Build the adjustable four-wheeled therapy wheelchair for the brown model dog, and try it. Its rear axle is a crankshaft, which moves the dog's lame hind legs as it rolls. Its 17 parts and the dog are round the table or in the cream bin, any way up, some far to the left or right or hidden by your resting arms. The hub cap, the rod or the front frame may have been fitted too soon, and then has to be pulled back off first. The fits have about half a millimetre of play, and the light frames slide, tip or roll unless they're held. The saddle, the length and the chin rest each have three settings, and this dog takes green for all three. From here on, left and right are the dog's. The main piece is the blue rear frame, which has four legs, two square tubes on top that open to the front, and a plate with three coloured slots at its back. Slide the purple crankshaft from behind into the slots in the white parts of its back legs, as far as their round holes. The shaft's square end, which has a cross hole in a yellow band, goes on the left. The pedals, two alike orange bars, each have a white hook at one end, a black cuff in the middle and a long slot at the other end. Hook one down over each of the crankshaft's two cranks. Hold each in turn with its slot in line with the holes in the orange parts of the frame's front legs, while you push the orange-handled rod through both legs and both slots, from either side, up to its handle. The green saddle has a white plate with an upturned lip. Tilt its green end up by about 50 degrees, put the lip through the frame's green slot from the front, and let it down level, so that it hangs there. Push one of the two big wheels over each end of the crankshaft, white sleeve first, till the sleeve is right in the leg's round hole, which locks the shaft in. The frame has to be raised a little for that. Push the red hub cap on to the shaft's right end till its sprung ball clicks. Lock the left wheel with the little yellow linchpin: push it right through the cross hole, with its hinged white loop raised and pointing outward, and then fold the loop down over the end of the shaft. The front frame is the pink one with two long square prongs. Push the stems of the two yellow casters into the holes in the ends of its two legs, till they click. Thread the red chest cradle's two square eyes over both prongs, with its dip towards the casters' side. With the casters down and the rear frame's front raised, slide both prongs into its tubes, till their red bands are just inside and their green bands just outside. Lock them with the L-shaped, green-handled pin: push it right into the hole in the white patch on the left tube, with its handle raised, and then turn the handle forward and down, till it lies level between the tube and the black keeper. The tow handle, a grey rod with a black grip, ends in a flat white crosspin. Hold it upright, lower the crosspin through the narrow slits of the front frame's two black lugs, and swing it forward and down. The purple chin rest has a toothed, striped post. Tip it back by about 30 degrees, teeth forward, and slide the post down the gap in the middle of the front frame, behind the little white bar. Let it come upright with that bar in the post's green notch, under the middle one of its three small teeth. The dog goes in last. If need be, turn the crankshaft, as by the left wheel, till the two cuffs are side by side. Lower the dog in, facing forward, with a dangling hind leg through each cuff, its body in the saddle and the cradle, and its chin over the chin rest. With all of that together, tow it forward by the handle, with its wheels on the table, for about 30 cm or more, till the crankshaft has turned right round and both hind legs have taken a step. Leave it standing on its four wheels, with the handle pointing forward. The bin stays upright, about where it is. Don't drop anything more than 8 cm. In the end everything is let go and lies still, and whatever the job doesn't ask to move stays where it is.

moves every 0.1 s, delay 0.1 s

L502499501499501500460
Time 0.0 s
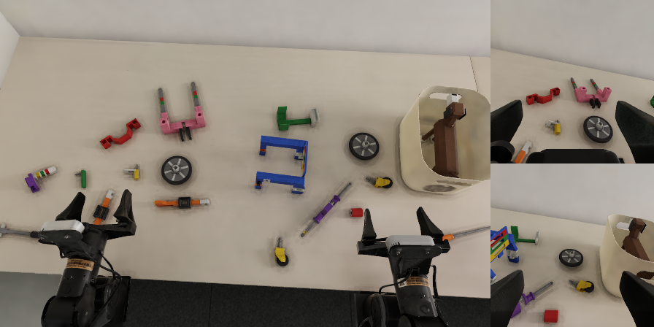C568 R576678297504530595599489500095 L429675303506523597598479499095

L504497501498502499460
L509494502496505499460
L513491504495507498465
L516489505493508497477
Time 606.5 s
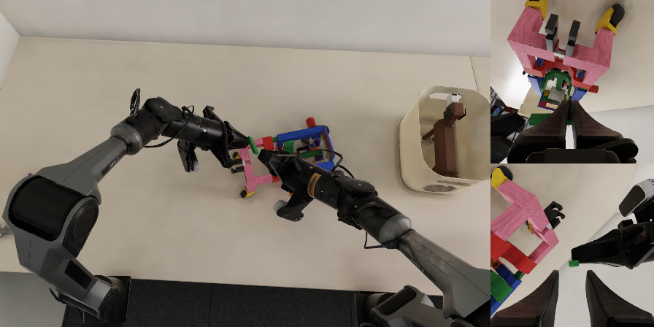C568 R511674329440552561436423503025 L501679337575565509468525591003

hold
hold
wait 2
R497503503
R494506506501500500500
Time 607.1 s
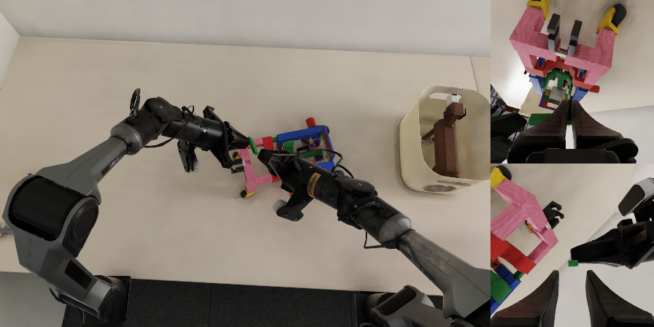C568 R510674329440552561436423504025 L501679337575565508468526591003

R491508509
R490508510
R489507510502499500500
R488506510
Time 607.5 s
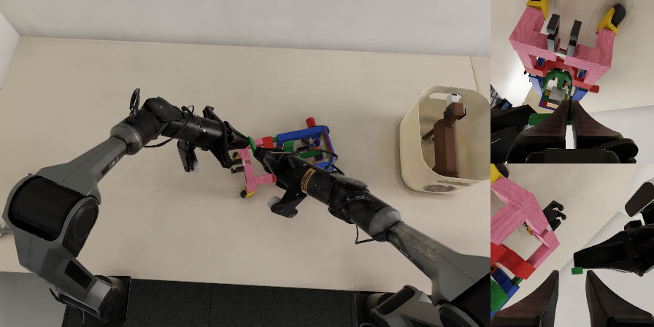C568 R508678332441553561436424504025 L501679337575565508468526591003

R490505508
R492503506
R495501503
R497499502
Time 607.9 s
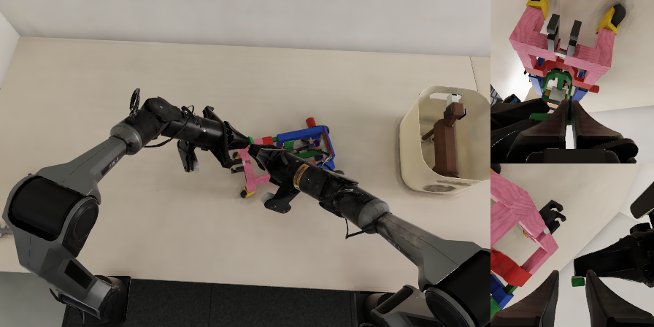C568 R505680335441553561435424503025 L501679337575565508468526591003

R498499500
R499498500
hold
hold
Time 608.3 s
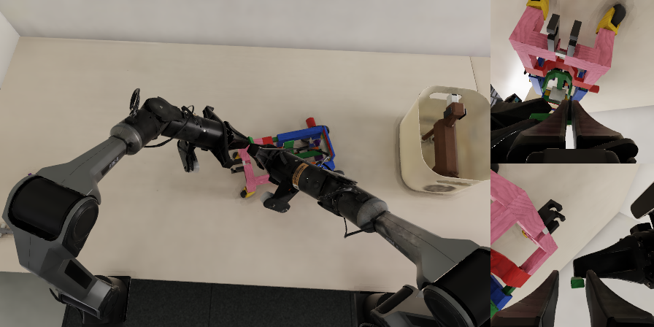C568 R505680335441552561435424503025 L501679337575565508468526591003

R499499500501499499475
R500499500501499499475
R501501500500500499488
R502502499500500499489
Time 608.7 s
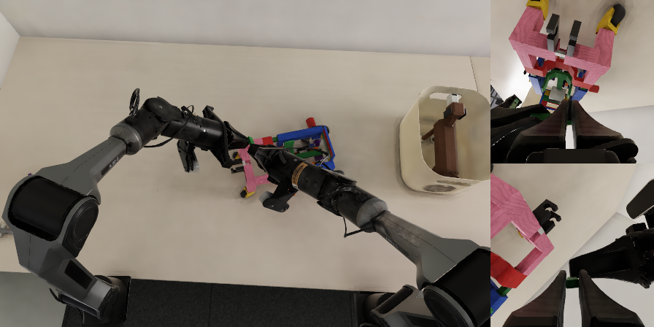C568 R504679335440551561436423501011 L501679337575565508468526591003

R501502499500500499489
R501502499500500499489
R501502499
R502502500
R502502500
R501502499
hold
R501502499
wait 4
L501500500500500500514
L501500500500500500509
L500500500500500500505
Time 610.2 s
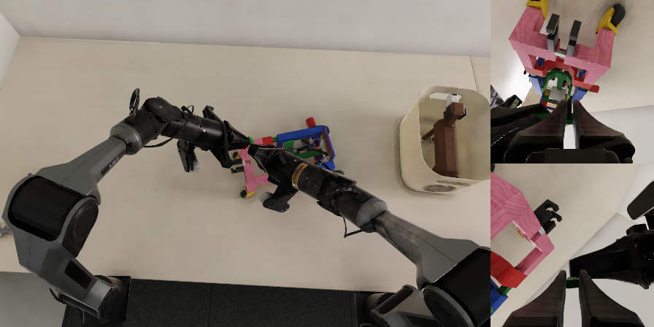C568 R505680334440552561435424501011 L501679337575565508468526591013

R499497502
R498495502
R498496502
R498496501
